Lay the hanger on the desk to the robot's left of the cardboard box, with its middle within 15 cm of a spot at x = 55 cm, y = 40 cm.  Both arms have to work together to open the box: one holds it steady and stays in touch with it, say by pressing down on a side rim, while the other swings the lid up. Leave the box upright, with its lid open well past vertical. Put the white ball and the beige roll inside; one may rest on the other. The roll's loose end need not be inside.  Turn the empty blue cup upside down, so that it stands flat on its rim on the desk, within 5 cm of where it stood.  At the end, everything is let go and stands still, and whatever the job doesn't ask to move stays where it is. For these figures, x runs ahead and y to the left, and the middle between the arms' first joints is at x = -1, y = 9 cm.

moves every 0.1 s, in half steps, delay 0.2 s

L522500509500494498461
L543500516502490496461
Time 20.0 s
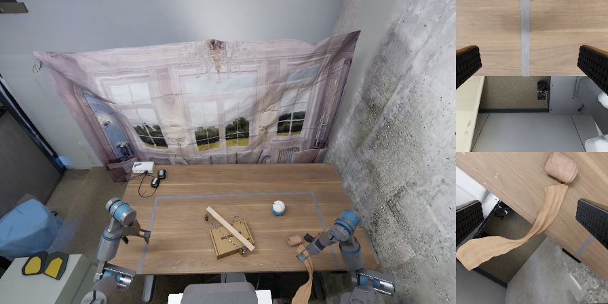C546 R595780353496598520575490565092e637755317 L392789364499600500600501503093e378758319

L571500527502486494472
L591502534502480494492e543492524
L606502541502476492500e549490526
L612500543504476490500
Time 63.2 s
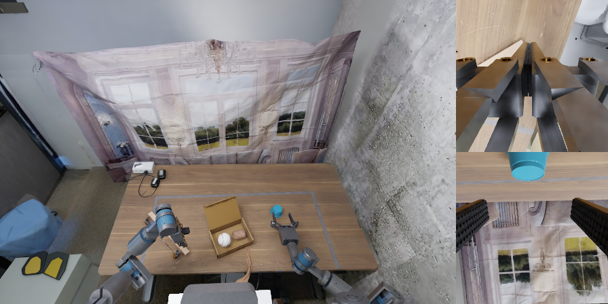C546 R580800414500539592400500500084e646765290 L450788361510600503531499405000e398753329

done
